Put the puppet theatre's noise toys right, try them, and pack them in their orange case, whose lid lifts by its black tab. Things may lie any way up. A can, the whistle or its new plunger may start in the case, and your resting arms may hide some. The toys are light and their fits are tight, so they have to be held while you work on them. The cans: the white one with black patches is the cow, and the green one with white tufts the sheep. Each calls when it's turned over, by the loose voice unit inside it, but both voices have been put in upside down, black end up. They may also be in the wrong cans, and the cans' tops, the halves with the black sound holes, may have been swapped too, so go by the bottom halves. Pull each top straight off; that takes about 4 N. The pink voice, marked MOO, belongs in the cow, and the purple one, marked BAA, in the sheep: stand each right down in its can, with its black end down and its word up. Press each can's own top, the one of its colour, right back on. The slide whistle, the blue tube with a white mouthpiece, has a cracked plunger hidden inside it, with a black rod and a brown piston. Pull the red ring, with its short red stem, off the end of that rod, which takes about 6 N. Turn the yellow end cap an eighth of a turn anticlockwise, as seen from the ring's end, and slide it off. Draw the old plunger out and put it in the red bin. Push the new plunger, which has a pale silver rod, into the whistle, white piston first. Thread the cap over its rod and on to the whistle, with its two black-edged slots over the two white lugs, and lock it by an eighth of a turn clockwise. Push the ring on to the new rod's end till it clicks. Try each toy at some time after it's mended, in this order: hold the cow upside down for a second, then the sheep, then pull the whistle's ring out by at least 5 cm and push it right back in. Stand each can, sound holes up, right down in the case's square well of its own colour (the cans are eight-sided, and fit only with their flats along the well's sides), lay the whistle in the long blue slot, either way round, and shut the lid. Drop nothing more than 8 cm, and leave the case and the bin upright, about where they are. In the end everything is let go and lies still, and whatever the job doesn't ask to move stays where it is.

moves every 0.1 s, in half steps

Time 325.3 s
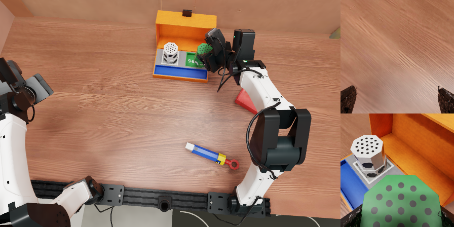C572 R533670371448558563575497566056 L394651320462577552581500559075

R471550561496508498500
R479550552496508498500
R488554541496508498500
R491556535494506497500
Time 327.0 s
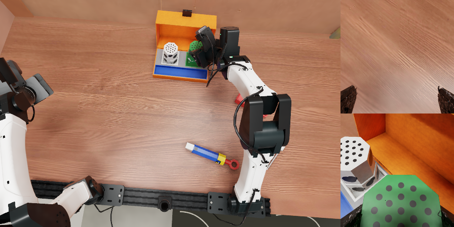C572 R528679380450559564577497563057 L394651320462577552581500559075

R500504504
R498498504
R498498504
R498498502
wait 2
R500506502498500500500
R500514500
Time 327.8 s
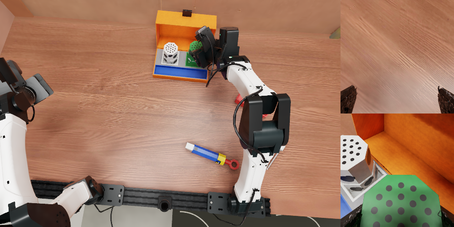C572 R528680380451559564578497563057 L394651320462577552581500559075

R500520500496500500500
R500526498494500501500
R500530498492500501500
R500530498492500501500
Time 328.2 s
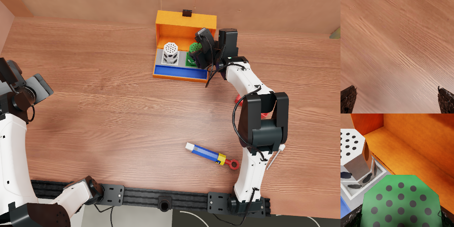C572 R528682380451560563578497563057 L394651320462577552581500559075

R500520498
R500512498
R502510498
R500508498
R500508498
R500508498
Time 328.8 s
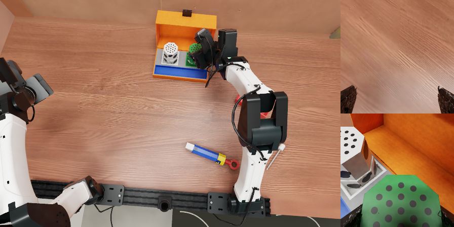C572 R528683380451561563578498563057 L394651320462577552581500559075

R500508498
R502508498
R500508498
R500508498
R502508498
R500508498
R500508498
R502508498
R502508498
R500508498
R500508498
R500452500510500501500
R498398504520500502500
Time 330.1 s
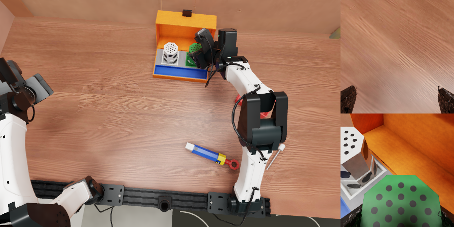C572 R528683380451561562578498563057 L394651320462577552581500559075

R500402504520500502500
R500406502520500502500
R500424502516500501500
R500444498510500501500
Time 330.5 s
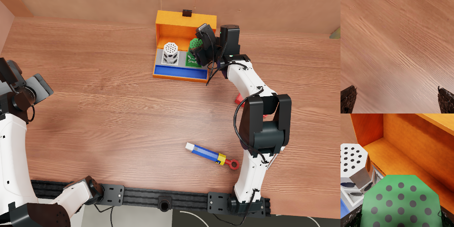C572 R528677381451557565578496563057 L394651320462577552581500559075

R500488498502500500500
R502522498496500500500
R502520498
R502518498
R502512498
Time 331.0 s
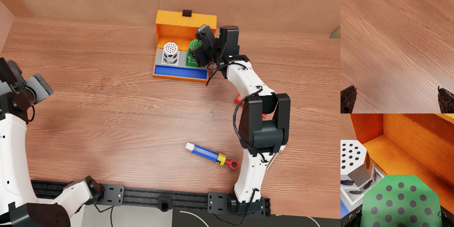C572 R528678381451558565578496563057 L394651320462577552581500559075

R500506498
R500506498
R500506498
R500504498
R500504498
R500504498
R502504498
R500504498
R500504498
R502506498
R501512492496498498500
R503518486492496497500
R503518486492496497500
R501512492496496496500
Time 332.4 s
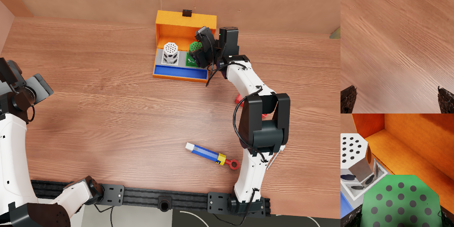C572 R528680380451560563578498563057 L394651320462577552581500559075

R500502498500498498500
R500496502502498500500
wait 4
R500504502
R500510500500500500500
R500516500498498500500
R500520498
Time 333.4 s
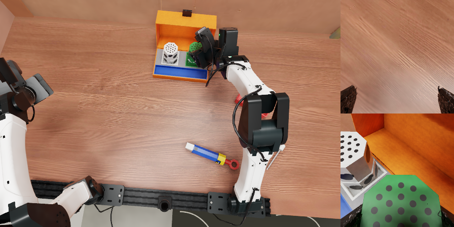C572 R528681380451560563578498563057 L394651320462577552581500559075

R500522496496498500500
R500520496496498500500
R498512496
R498506496
